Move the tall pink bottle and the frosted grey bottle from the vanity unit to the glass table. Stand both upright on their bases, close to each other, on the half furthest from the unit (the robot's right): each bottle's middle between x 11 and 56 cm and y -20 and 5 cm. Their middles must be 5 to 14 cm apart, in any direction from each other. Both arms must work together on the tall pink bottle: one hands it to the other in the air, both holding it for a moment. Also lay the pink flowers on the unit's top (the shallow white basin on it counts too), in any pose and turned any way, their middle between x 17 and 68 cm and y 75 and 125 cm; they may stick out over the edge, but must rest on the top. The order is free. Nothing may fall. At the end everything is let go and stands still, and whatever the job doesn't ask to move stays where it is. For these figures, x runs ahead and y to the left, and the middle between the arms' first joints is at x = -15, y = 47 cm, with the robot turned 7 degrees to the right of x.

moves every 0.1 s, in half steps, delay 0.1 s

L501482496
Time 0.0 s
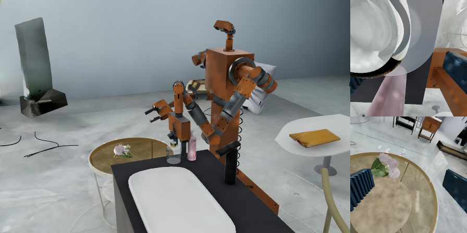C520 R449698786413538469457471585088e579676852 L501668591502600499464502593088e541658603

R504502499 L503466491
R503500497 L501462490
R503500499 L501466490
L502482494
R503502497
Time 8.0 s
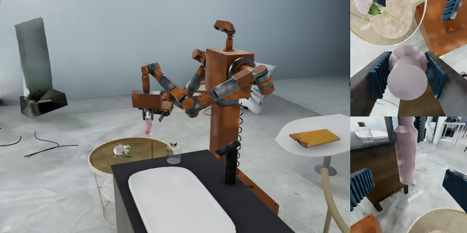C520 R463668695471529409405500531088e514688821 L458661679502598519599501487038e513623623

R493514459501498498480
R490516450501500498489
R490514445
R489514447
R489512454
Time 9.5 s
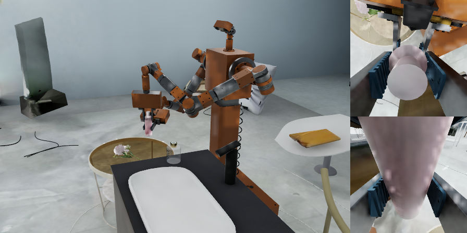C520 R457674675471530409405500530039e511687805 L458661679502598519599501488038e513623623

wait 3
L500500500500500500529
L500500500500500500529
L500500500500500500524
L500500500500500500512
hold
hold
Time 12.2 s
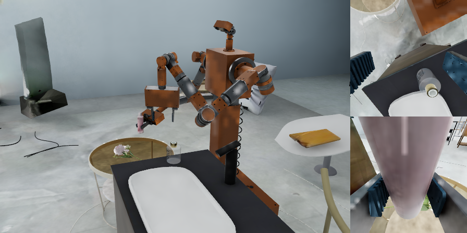C520 R436701751437529428425501566039e535677862 L482639612501599516599501488087e532622582

R466542611502522501490 L547516398
R465542611503524499490 L545518404
R466546600501526498490 L537514426
R468550595502528501490 L528512446
R472558584503516499490 L514506473
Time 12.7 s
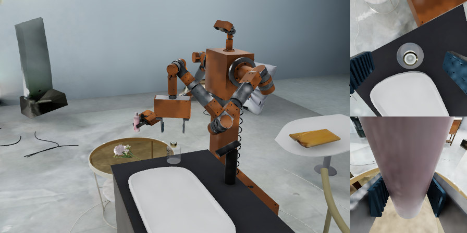C520 R425712780421529445443500582039e536669874 L494642587501599516599501489087e547624568

R474564572 L502502494
R471570564
R471574558 Le493506508
R474580548 Le492508510
R476582536
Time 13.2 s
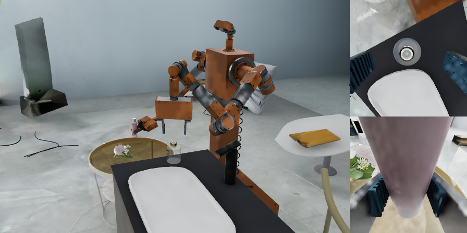C520 R419731798419530449447500585039e523662879 L495643586501599516599501489087e548625567

R482570526
R486552516
R493528508
R498506499e509510493
Re512508496
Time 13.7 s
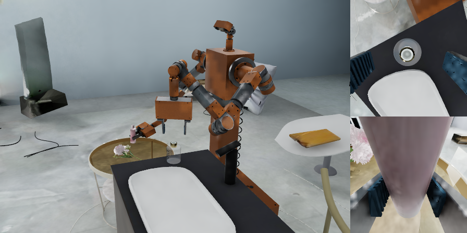C520 R415745804419530449447499585039e516664874 L495643586501599516599501489087e548626567

hold
hold
hold
hold
R500504500
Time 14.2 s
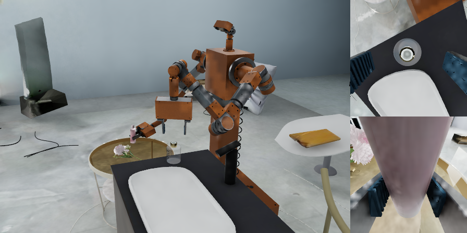C520 R415745803419530449447499585039e517665874 L495643586501599516599501489087e548626567

R499508502
R502510501
R500508500
R500506500e512510491
R500506500e513512492
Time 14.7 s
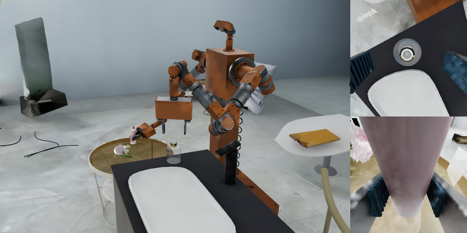C520 R415746803419530449446499584039e517666872 L495643586501599516599501489087e548626567

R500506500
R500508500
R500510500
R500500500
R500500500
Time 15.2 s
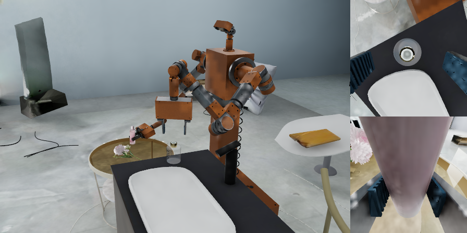C520 R414746803419528449447500585039e518668871 L495643586501599516599501489087e548626567

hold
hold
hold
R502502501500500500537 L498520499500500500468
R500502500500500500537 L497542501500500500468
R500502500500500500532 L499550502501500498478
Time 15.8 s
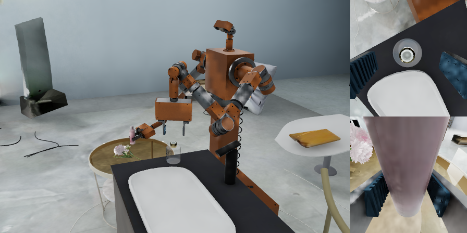C520 R415747803419529449447500585049e518668871 L494646586501599516599501488072e549627567

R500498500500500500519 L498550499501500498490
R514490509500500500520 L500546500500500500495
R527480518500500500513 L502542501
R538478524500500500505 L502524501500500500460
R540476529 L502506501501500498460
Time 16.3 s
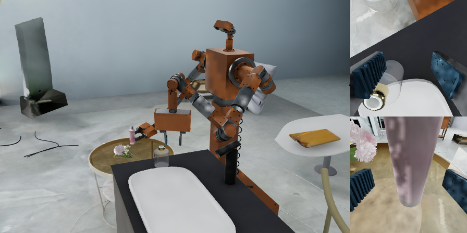C520 R419745805419529449446500584088e521666874 L494658587501599517599501488052e552635568

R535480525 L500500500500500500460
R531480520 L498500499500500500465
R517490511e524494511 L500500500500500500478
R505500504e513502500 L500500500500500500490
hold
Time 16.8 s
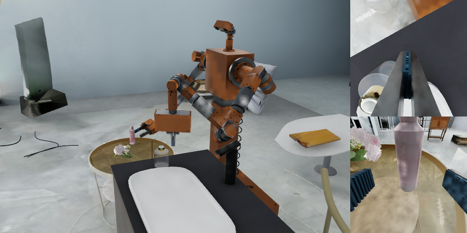C520 R426740810419529449447499584088e528662881 L494658587501599517599501488000e552635568

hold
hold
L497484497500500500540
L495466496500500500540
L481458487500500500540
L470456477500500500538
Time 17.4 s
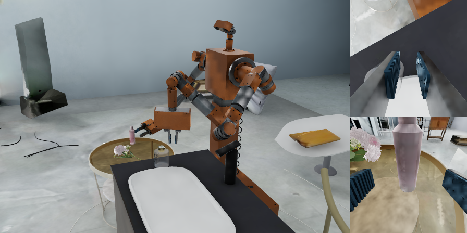C520 R426740810419529449447499585088e529662881 L493654585502599516599500488026e551631568

L462470465499500502525
L453488460499500502513
L461502467
L471512475
L482524485
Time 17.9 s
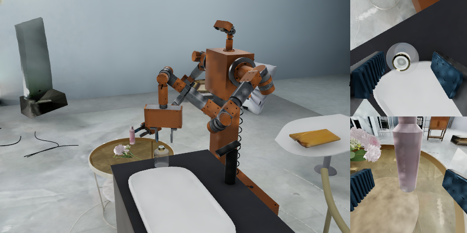C520 R426740810419529449447499585088e529662881 L483650576501599516599501488057e546622568

L492534493
L499536497
L502534501
L502518501500500500460
L500506500500500500460
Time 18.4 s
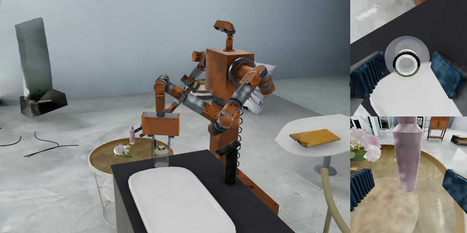C520 R426740810419529449447499585088e529662881 L481658575501599517599501488052e546625568

L500502500500500500460
L500500500501500498465
L500500500501500498471
L500500500500500500471
L500500500500500500471
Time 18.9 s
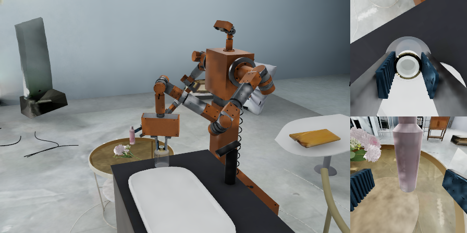C520 R426740810419529449447499585088e529661881 L481658575501599517599501488030e546625569

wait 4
R504472495 L498472506
R510444489 L496444511
R518414479 L489438547
R522394474 L488442581
R530394451 L486472605
R534402436 L485500618
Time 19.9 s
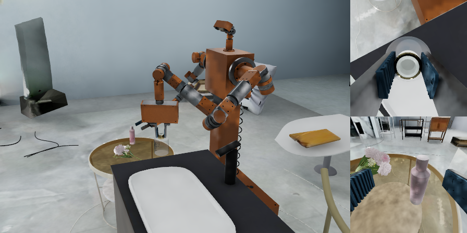C520 R430720804419529449447499585088e536656887 L479646587502599516599500489029e539621573

R532418416497482501500 L490510624
R535432398497464501500 L490510624
R528442398502466501500 L488510623
R528442393501472503500 L488508623
R530442387499472502500 L485512624
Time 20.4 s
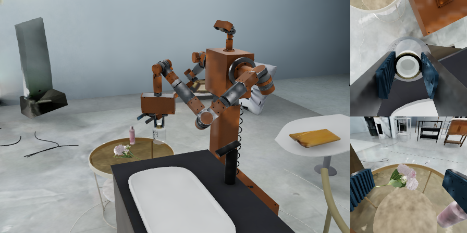C520 R439701779432530433430500571088e533653888 L476648620502599517599500489029e529628589

R529442389499474502500 L481514623
R527442389499474502500 L476518621
R527442389497474501500e421512465 L472522620
R530442387497466501500 L466526618
R530440387499458502500 L461528614
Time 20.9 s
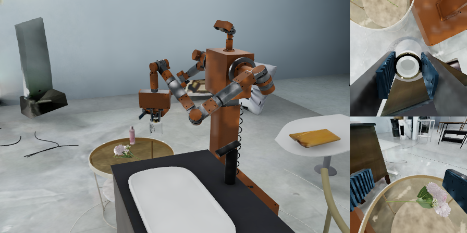C520 R449687748453529417413501550088e515657880 L469652652501599517599501488029e520630610

R527444391501468503500 L458530604
R523444387501480504500e454554415 L459532596
R532448382497490501500e489590394 L468524571
R531450379 L477516553
R529454383 L488508528
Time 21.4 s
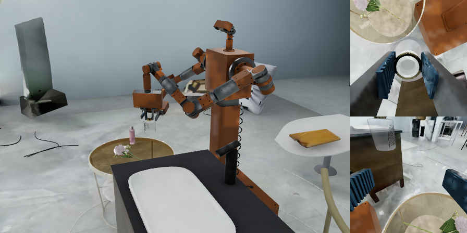C520 R456674718470530409405499531088e495662861 L459660677502599517599500488029e514628627

R531458390 L499500508
R525470411
R522476433
R510488467 Le500506511
R501496492 Le500506511
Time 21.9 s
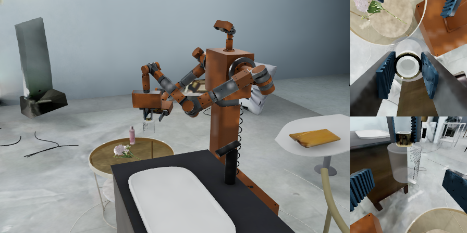C520 R463667695471529409405500530088e493675836 L458661678502599517599500489029e514627630

hold
hold
hold
hold
hold
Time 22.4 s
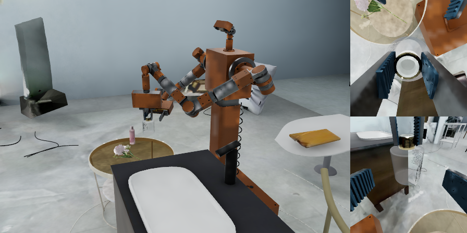C520 R463666694472529409405500530088e493675833 L458661678502599517599500489029e514628630

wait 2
R496506482
R490510462
R490512452
R489514447
R488514449
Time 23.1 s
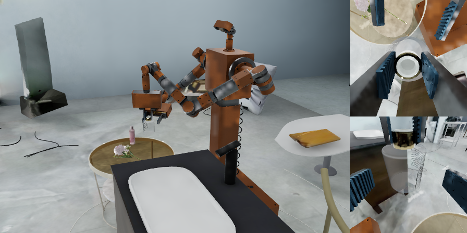C520 R460669687471529409405500530088e492676827 L458661679502599517599500489029e514628631

R488512455
R489512460
R490512462
R497506480500500500460
R499500496500500500460
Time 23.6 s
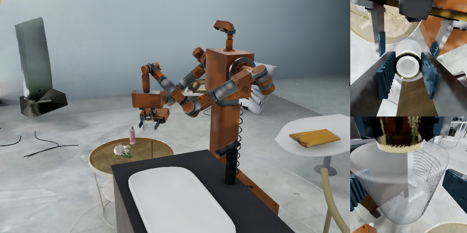C520 R457673676471529409405501530082e490676817 L458661679502599517599500489029e514628631

R500500500500500500460
R500500500500500500460
R500500500500500500460
R500500500502500501460
hold
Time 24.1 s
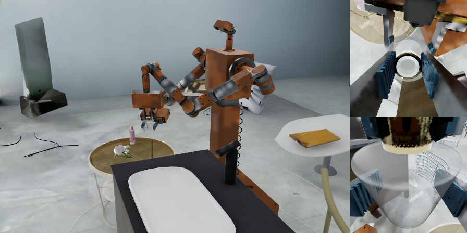C520 R458673675472529409405501530065e490676816 L458661679502599517599500489029e514628631

hold
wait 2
L500500500500500500525
L500500500500500500525
L500500500500500500520
L498500499500500500508
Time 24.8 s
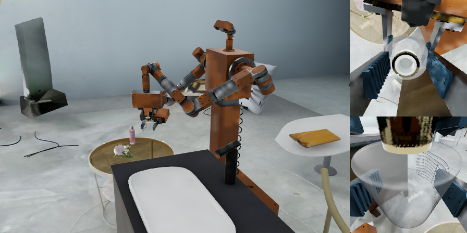C520 R457673676471530409405500530065e490676817 L458661679502599517599500489049e514628631

hold
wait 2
R499512525 L504472495
R500524553 L506442489
R494540583 L510444478504486501500
R487550602 L515456469509470503500
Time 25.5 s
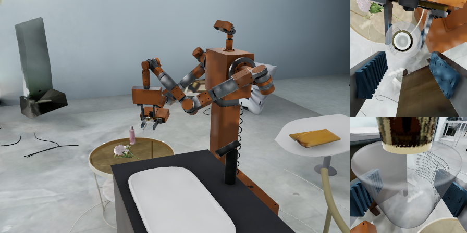C520 R457676683471529409405500530065e492677824 L459653677501599517600501490053e513626630

R478554603502516501490 L515474471516458504500
R476554598502528501490 L515490469518450504500
R479556599499528497490 L517498470518450504500
R476560608501526498490 L517500470516454504500
R473560611501526498490 L513502477513466500500
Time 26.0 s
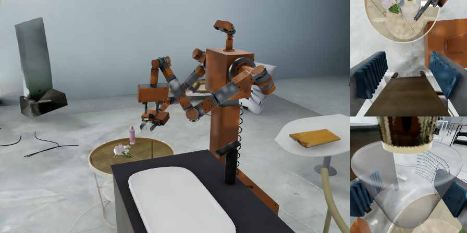C520 R451689710455529415412499547065e509679846 L463647669488595530595502532053e518636624

R475560610501528498490e599506550 L510502484510476501500
R475560610501528498490e596502541 L505502491504486501500
R475560610501526498490
R475562612501526498490
R475560612501526498490
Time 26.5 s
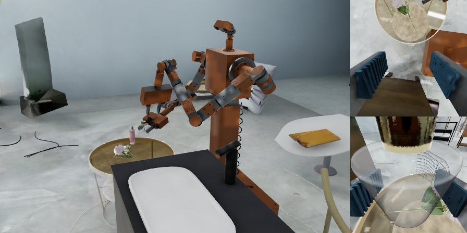C520 R443704740435529430427499568065e533680857 L465648666482593532589501546053e521642623

R476562604501534498490
R476564598499544497490
R480568584497526497490
R484578573501506498490
R476580568
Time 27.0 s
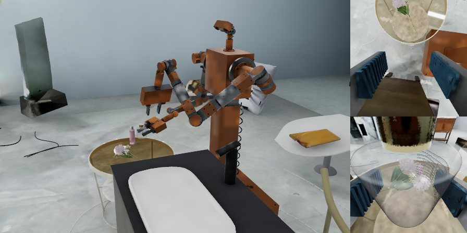C520 R436721766419529449447500585065e553682854 L465648666482593532589501546053e521642623

R477584560
R479588548
R479590541
R485576529
R487558519
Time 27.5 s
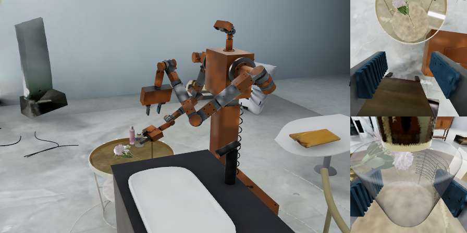C520 R430743779419529450447500585065e543680859 L465648666482593532589501546053e521642623

R493530508
R499508504
hold
hold
hold
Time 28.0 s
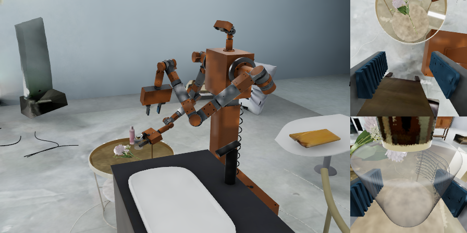C520 R428748782418529450447499585065e539681858 L465648666482593532589501546053e521642623

R502504501
R503508499
R500510500
R498508499
R500506500
R500500500
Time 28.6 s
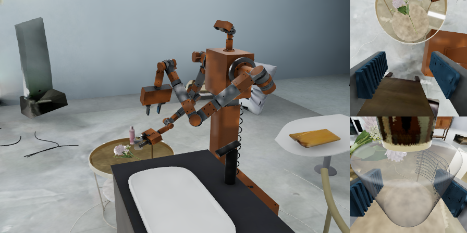C520 R428749782418528450447500585065e539681857 L465648666482593532589501546053e521642623

R500500500
hold
hold
R500502500500500500524
R500500500500500500524
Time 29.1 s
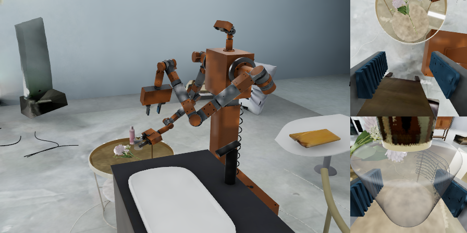C520 R428749781418528450447500585067e539681857 L465648666482593532589501546053e521642623

R500500500500500500519
R500500500500500500506
hold
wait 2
R516478510
R529458519
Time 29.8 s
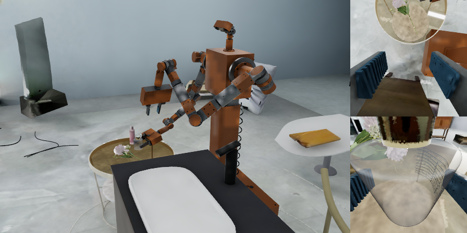C520 R429748781418528450447500585088e540680858 L465648666482593532589501546053e521642623

R540438519
R546426519
R534434500509486503500
R521454488521474507500
R508462484528466510500
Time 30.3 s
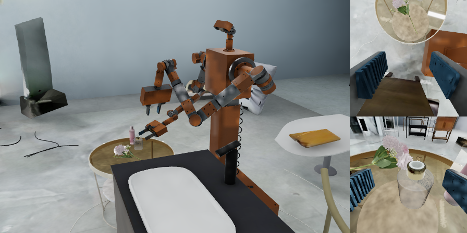C520 R438733783422530446442495581088e546672870 L465648666482593532589501546053e521642623

R504466478532462511500
R499464474533460514500
R499460468531458513500
R496458464531458513500
R491458467533460514500
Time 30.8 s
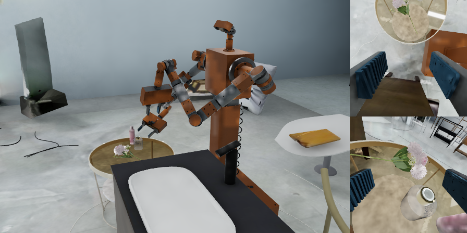C520 R441724775442542430419467548088e521655884 L465648666482593532589501546053e521642623

R494464464534466517500
R489474477519480511500
R493492495503490499500
R498492487514476503500
R500488470527460508462
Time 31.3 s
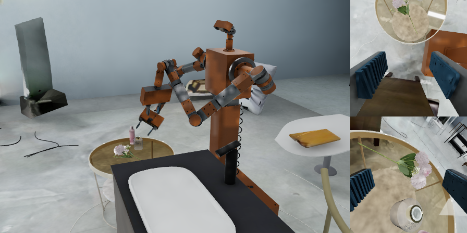C520 R440718770453552429415453523088e502643885 L465648666482593532589501546053e521642623

R499482455536448513462
R501482443540442514473e452518457
R492490450533456514485e454528450
R492504450530460511495
R492512450530460511500
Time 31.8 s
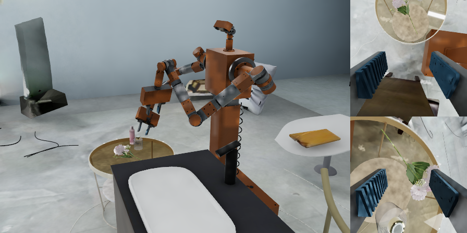C520 R440718760476571434420447471052e493646876 L465648666482593532589501546053e521642623

R488510455529460513500e449526429
R497514461532458511500e457532423
R496516463530460511500
R496518464530460511500
R490542452516476508500e482538421
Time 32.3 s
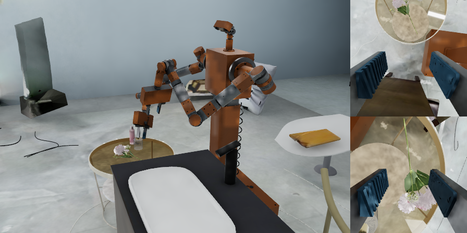C520 R439723750490587453446455429051e479651857 L465648666482593532589501546053e521642623

R491570442503494503500e514566424
R499568455
R503558474
R502530488e519530477
R503508497e517520489
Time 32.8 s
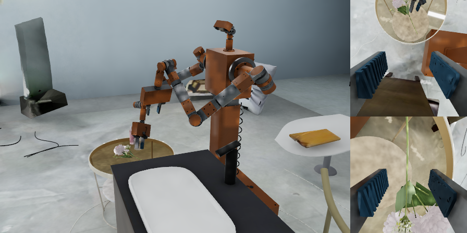C520 R437737740491589456452458423051e478660842 L465648666482593532589501546053e521642623

hold
hold
hold
R498522489500500500481
R494546476500500500481
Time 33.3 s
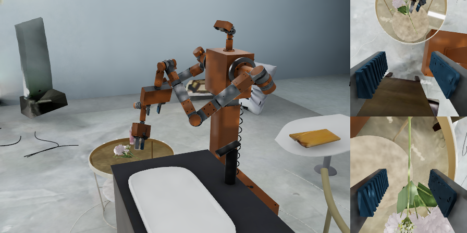C520 R437739740491589456452458423046e480663840 L465648666482593532589501546053e521642623

R497552473501500498490e526540452
R497550473e533546450
R499544472
R501542475
R500522487500502500467
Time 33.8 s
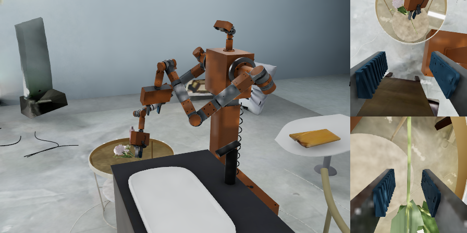C520 R435752733491590457451458423033e484670830 L465648666482593532589501546053e521642623

R503504497500502500467e511510493
R500500500500500500478e510508497
R499502502500500500490
R500500500500500500495
R500500500500500500495
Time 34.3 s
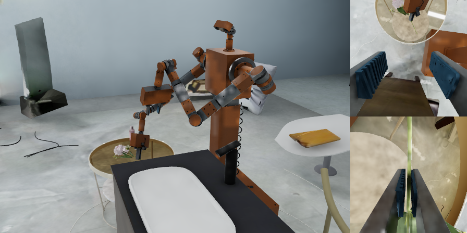C520 R435753732490590457451458424006e486672828 L465648666482593532589501546053e521642623

R500500500500500500495
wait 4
R501472498
R501442496
R501410492
R503388486
R504380476e476480496
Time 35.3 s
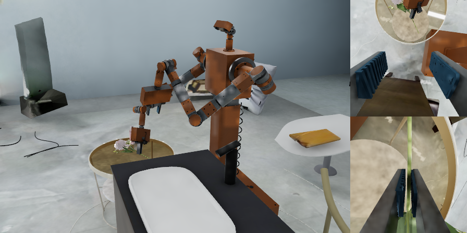C520 R437739730492590457451459423006e483669829 L465648666482593532589501546053e521642623

R510378467e473480482
R515380452497508501495
R518386445499516502495
R522392433499520502495
R523394423499524502495
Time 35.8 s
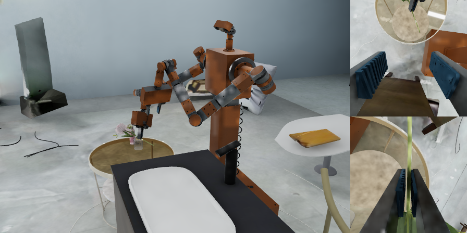C520 R441708720488590458443459428006e475663821 L465648666482593532589501546053e521642623

R526396422497522501495
R528396421497518501495e489484390
R528398421499518502495e497480378
R532396416497518501495
R527402425497518501495
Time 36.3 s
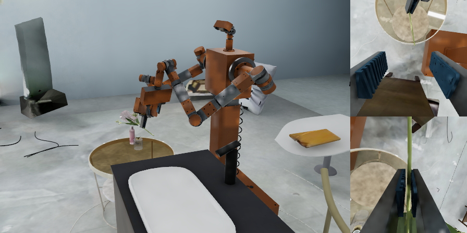C520 R448681700479590462430459442006e470656795 L465648666482593532589501546053e521642623

R525408430497516501495e511460387
R521430446500512500495e521476406
R521450459498508499495
R510474478
R503492492e507500487
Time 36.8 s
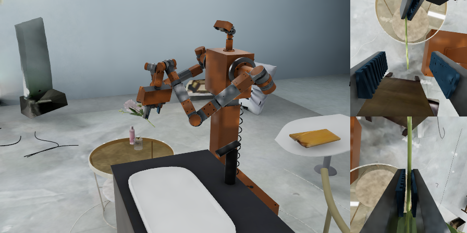C520 R454662686474590464423458452006e471648772 L465648666482593532589501546053e521642623

Re506504494
hold
hold
hold
L492526506502498501480
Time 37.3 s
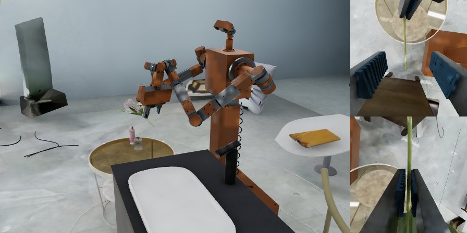C520 R453662686473589464423458452006e472648771 L465648666482593532589501546053e522642623

L486552510502496501480
L488560510501496498489
L488558510
L489552513
L493546514
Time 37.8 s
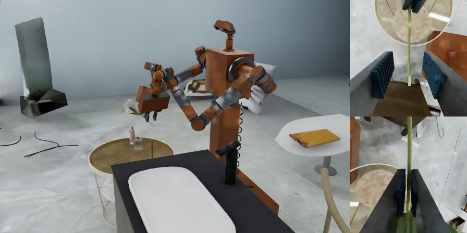C520 R453662686473589464423458452006e472648771 L461660669481593533587500549036e525648624

L497526508500500500464
L502508501500500500465
L500500500500500500475
L500500500500500500487
L500500500500500500495
